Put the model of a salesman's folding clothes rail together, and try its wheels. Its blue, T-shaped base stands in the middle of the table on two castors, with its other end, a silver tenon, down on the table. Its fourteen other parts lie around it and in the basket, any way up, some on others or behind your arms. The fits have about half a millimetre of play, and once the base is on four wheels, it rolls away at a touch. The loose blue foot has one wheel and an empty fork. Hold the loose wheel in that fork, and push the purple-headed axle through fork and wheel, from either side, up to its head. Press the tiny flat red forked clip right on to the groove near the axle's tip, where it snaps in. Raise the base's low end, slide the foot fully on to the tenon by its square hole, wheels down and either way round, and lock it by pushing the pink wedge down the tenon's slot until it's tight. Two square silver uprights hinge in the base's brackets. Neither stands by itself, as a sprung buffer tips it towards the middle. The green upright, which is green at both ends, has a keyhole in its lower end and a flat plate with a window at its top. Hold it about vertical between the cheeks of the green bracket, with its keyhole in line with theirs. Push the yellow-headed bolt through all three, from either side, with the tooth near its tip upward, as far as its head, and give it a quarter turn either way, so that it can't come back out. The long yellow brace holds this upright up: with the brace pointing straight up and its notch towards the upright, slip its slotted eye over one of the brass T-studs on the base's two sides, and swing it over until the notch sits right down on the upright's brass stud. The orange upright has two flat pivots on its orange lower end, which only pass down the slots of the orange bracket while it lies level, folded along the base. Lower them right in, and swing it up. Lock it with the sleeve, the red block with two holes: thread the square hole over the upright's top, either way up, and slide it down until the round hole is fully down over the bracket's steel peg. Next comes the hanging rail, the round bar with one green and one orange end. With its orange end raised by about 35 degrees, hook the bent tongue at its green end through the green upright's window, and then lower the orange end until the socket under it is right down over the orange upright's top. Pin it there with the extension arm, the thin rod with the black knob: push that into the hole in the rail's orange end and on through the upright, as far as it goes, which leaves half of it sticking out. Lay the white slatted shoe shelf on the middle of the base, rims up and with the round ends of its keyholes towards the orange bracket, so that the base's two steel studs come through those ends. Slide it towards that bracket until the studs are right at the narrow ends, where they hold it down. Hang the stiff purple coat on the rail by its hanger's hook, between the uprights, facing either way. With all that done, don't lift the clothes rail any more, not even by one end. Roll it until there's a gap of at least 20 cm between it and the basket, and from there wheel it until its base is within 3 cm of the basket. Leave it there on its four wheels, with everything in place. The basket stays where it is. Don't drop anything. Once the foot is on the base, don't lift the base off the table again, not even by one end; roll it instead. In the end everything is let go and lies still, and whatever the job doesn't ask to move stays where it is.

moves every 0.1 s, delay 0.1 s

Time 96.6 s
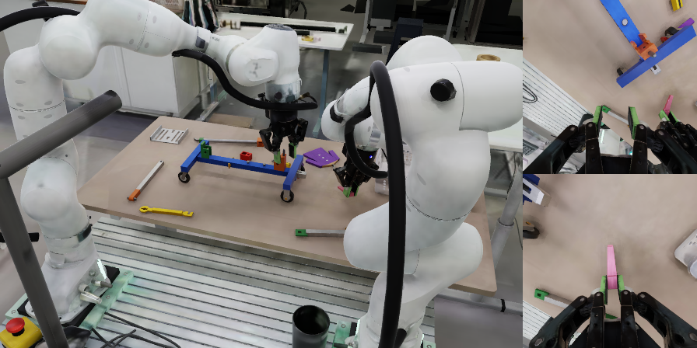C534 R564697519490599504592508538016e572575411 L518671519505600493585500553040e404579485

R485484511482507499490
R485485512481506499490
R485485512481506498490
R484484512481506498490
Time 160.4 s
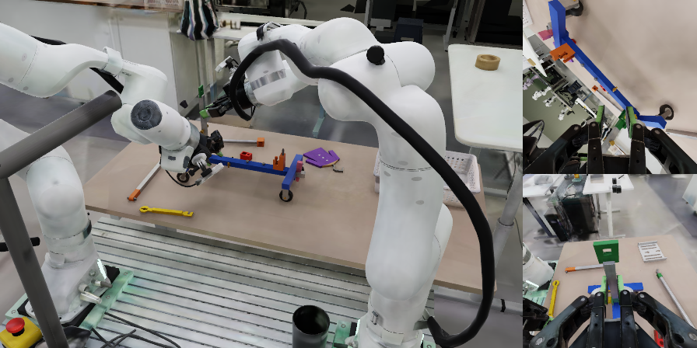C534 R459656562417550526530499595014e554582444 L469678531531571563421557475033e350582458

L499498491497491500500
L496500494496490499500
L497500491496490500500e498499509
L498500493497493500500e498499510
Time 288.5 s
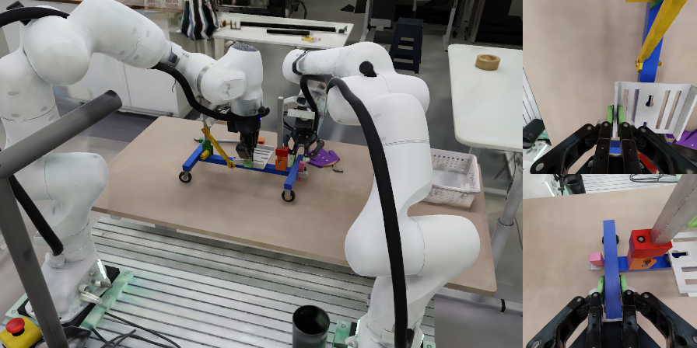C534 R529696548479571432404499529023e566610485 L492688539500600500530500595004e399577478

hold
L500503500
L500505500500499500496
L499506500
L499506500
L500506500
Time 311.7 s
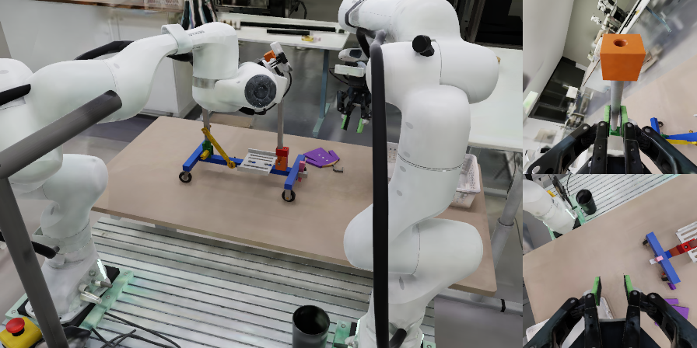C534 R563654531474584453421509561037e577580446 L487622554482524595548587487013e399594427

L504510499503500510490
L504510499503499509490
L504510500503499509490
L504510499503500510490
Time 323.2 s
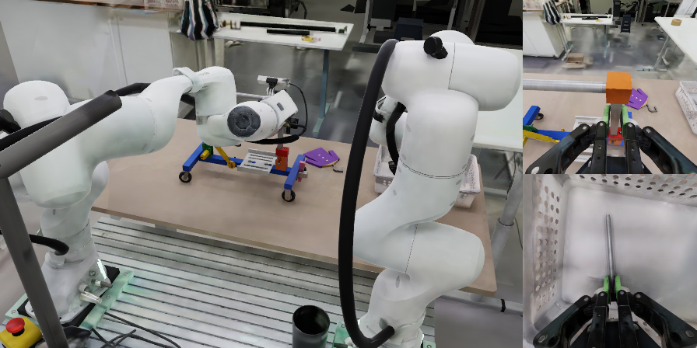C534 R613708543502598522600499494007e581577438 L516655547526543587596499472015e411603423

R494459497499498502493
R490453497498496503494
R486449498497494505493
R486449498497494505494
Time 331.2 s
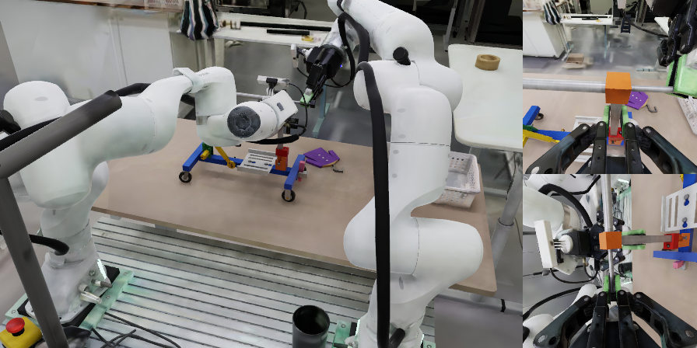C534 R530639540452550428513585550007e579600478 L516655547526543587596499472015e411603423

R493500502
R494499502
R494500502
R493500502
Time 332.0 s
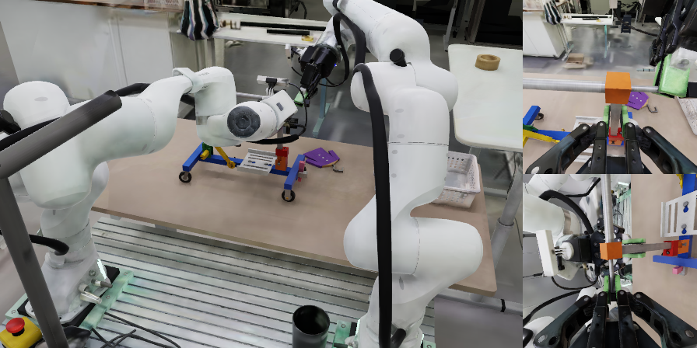C534 R527639541452550428514585550007e578602479 L516655548526542587596498472015e411604423

hold
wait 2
R500500500500500500540 L501501499500500500524
R500500500500500500540 L501501499500500500524
R500500500500500500540 L501501499500500500523
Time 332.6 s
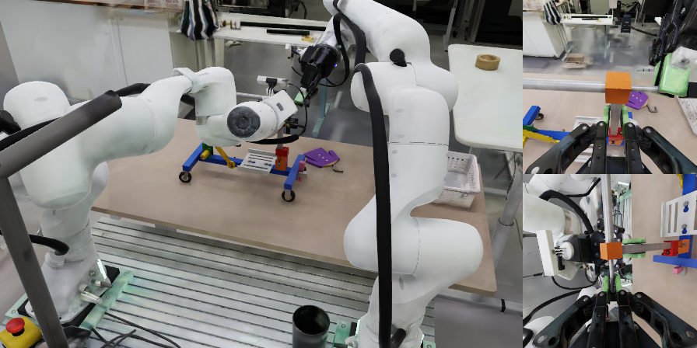C534 R527639541452550428514585550012e578602479 L516655547526543587596499472019e411604423

R500500500500500500531 L501496501500500500515
R507494509501499500523 L496491490500500500506
R514487517501499500514 L491488479
R523485508505493498506 L478489480497500501500
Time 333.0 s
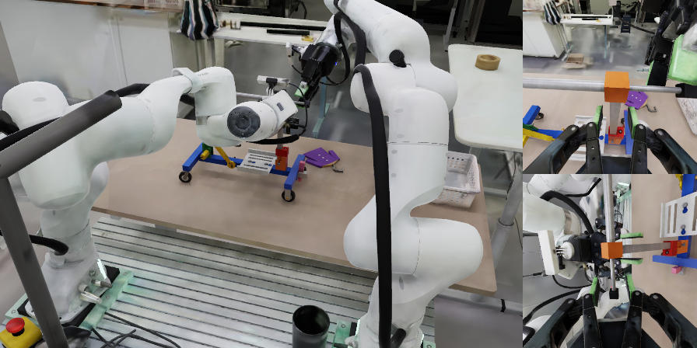C534 R528637543453551428513585551045e578603480 L516654545526543587596498472038e409603422

R525487493510487498500 L468491492495500502500
R522489482513484496500 L464495505493501502500
R521490480513485496500 L466496507493501502500
R522496481512485497500 L466496505493501502500
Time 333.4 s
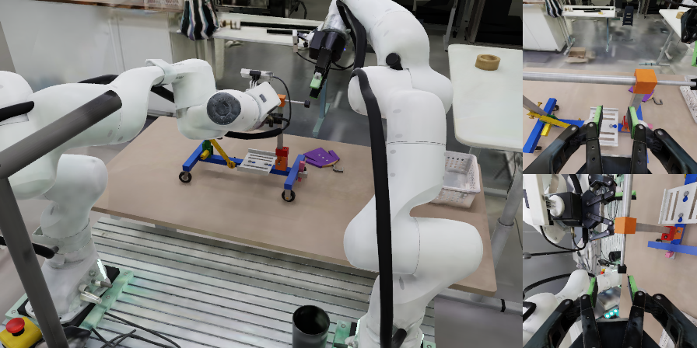C534 R538631540467562429505576564048e577604481 L503650543525549584596499472038e396597422

R522498483512485497500 L465496504493501502500
R519497485512485497500 L465497504493501503500e469492505
R517497488512485497500 L465497505493500503500e471495503
R516500493513485497500 L466496505494500502500
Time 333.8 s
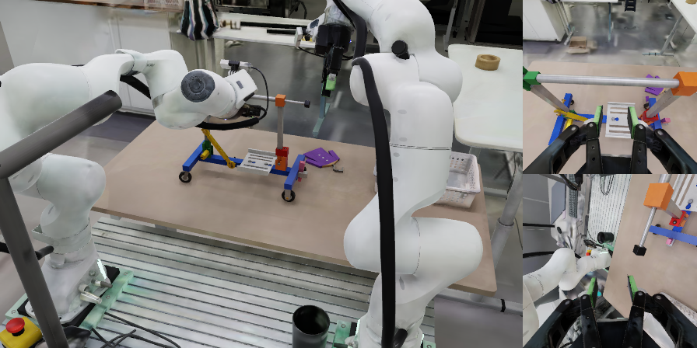C534 R546628534484575435492564576048e574592469 L489649546523558578596499472038e383592425

R515500494513485497500 L466495504494501502500
R512501497512485497500 L465497504493501502500
R511501499512485497500 L465496505493500502500
R510503503512485497500 L466496506492500503500
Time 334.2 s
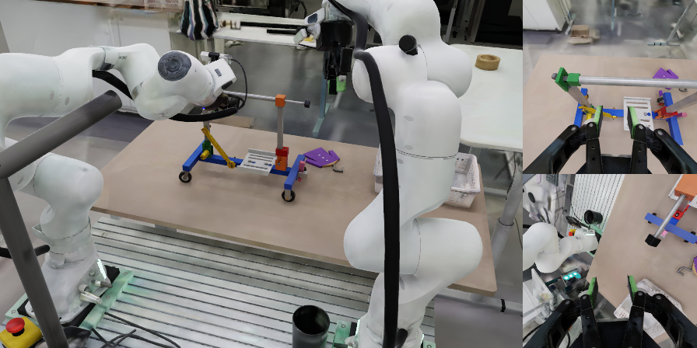C534 R551627532500586449476550583048e573584456 L475647549522565573596499472038e372591427

R510502503513485497500 L466497506491501503500
R509502503513485497500 L467497508488501503500
R509503503512485496500 L467498509486501504500
R509503503512485496500 L468498510483501506500e493492515
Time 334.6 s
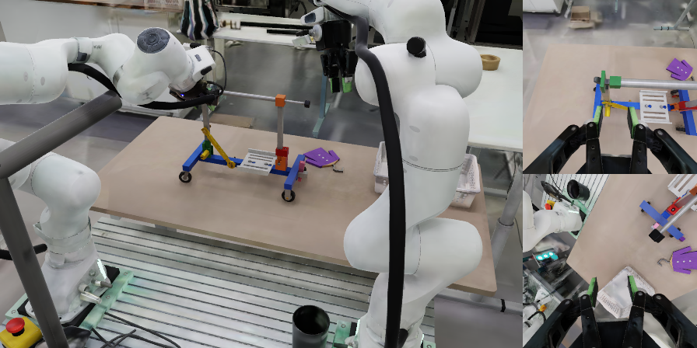C534 R555627533513593467458536584048e571579444 L460646552519576562596499472038e363590431

R509502504512485497500 L472498511482501506500e501488519
R509502503513485497500 L475498512481501506500
R509502503513485497500 L477499513481500506500
R509504504513485497500 L481500512480500506500
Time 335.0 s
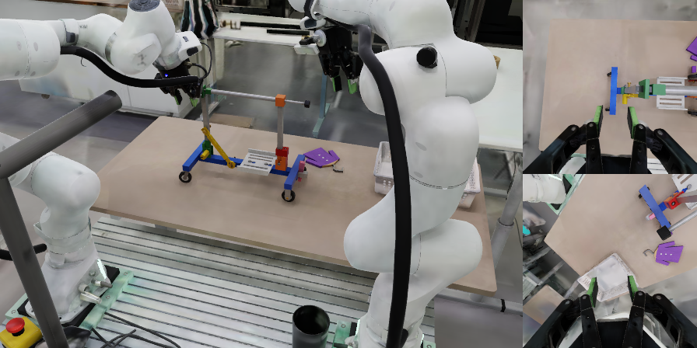C534 R558628535522597488441523578048e571576429 L448645557512591540596500472038e362585439

R509505505512485497500 L483500512481501506500
R508509506512485497500 L484502512481501506500
R507512507512485497500 L485503513481500506500
R507520509513485498500 L489507513481500506500
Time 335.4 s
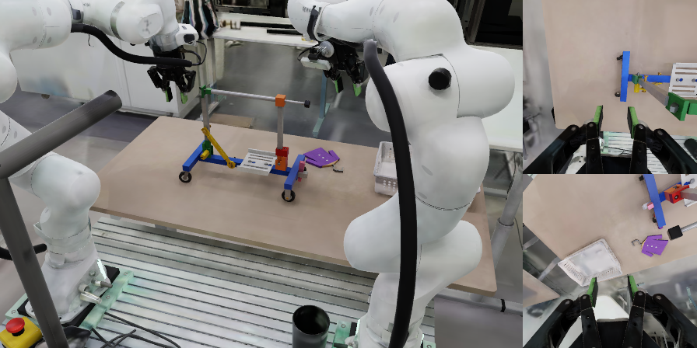C534 R561630537526596510426513566048e571575414 L440647562504599513596500472038e369578454

R507525511513485498500 L492510514481501506500
R505532512510488498500 L498518515481501506500e531493550
R503533513508491498500 L503523516482500506500e532498553
R501532514507492498500 L511527514486500505500
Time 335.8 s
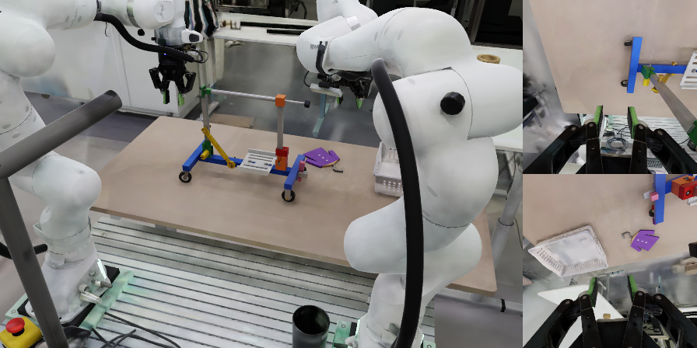C534 R563641542524592530415505552048e571576404 L437653567496599486596500471038e379575474

R502532514506493498500 L515527511489500504500
R501532512505494499500 L516526508491500503500
R501531514505494499500 L515527508491500503500
R502532514506494499500 L517529510492500503500
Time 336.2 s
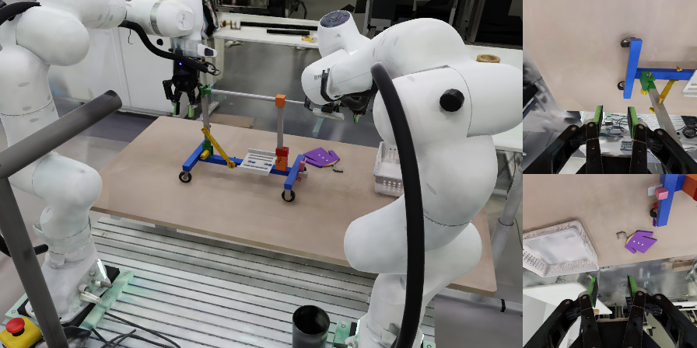C534 R563654547522589539410503544048e572576406 L443665572491595470596500471038e389577492

R501532513506494499500 L517527509492500503500
R501532513505494499500 L517526509492500503500
R501531513505494498500 L516527509492500503500
R501532514505494498500 L516527509493500503500
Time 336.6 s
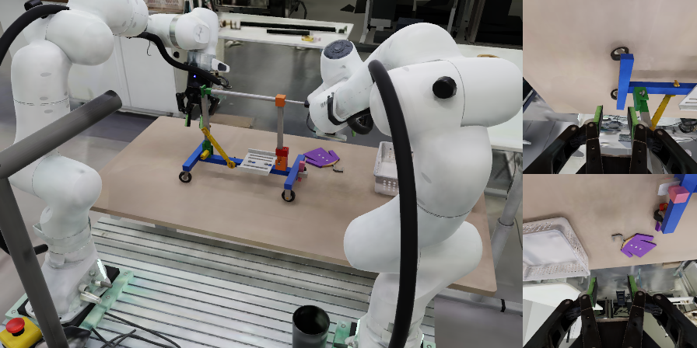C534 R563668552519586547407502536048e571575412 L450677575487590459596500471038e396583506

R500532514506494499500 L516526508493500503500
R500532514506494499500 L509513505496500502500
R500531513506494499500 L502503503
R499519508503496499500 L498496499
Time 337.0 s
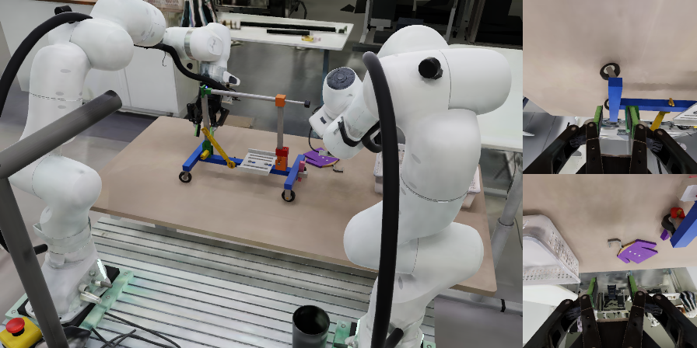C534 R564681557516582555404501528048e571575423 L455686578485586452596500471038e403590517

R500515508503497499500 L497498498
R499514509503497499500 L498502499
R499521508503496500500
R500513507502497500500
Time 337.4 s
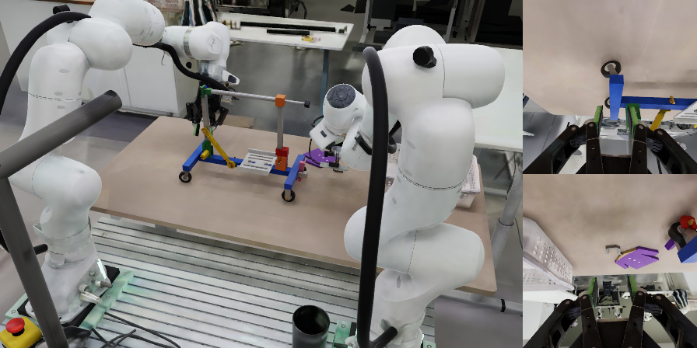C534 R564689559515579559403501523048e573576431 L454685578485586452596501471038e402589516

R498506506502498499500
R498507504502498499500
R500510504
R501509505502498500500
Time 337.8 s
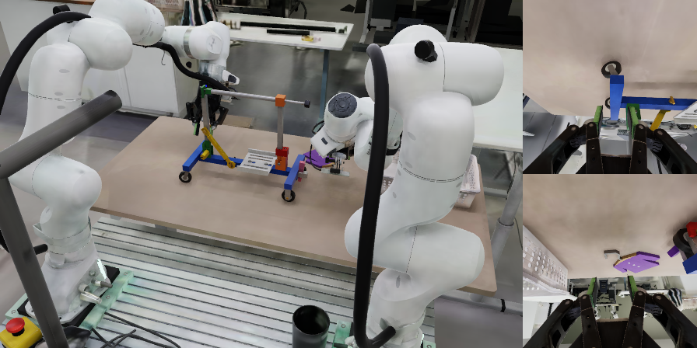C534 R564693561513578561402501520048e575577437 L454685578485587452596501471038e402589516

R498506504
R499506504502498500500
R499507504
R500506503
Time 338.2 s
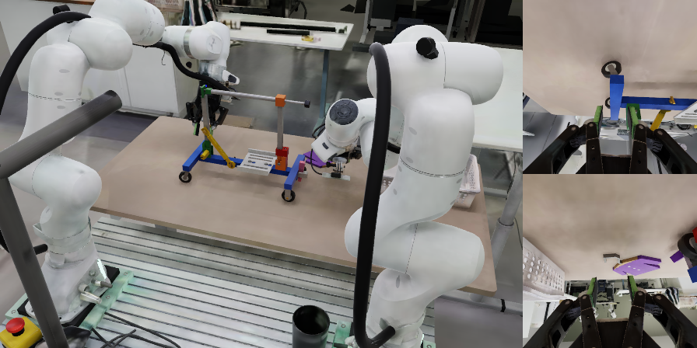C534 R564696563512577563402501518048e577578441 L454685578485587452596501471038e402589516

R500503502
hold
hold
hold
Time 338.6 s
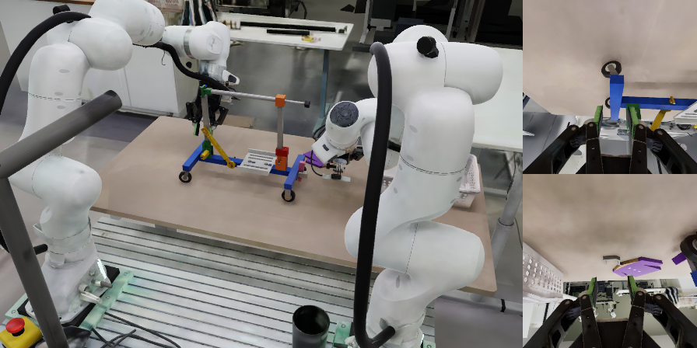C534 R564697563512577563402501518048e578579443 L454685578485587452596501471038e402589516

hold
R500508505 L500509497
R500515508 L499517494
R500514508 L499516495
R500509507501499500500 L499511497
R500506505 L499507497
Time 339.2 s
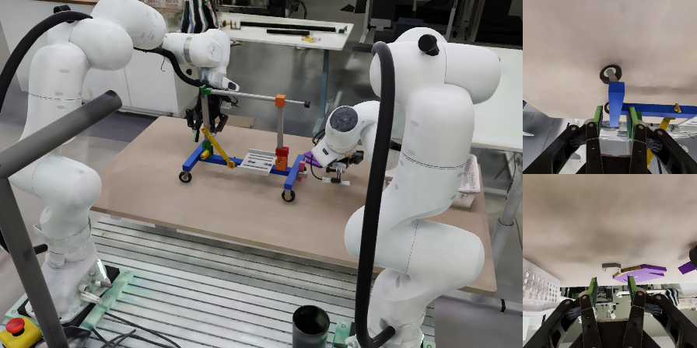C534 R564702565512577563402500518048e580581449 L454690576484586452596501471038e402589516

R500510506 L499510496
R500509506 L499509496
R500504504 L500505497
R500503503 L500504497
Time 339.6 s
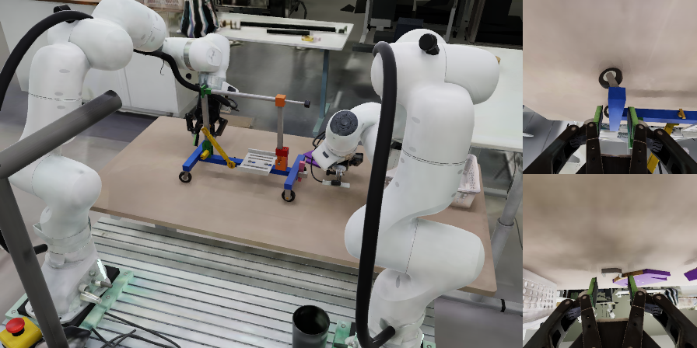C534 R565705567511576564401500517048e581582452 L453694575484586452596501471038e402589516

R500505504 L500506496
R500506505 L500507496
R500505504 L500506496
R500502502 L500502498
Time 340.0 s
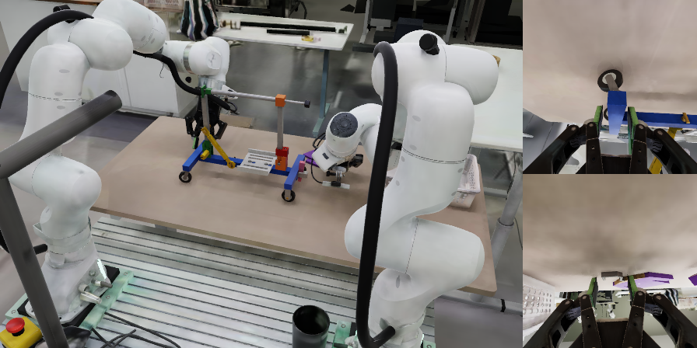C534 R565707569511576564402500517048e582583454 L453696574484586452596501471038e402589516

hold
hold
hold
hold
hold
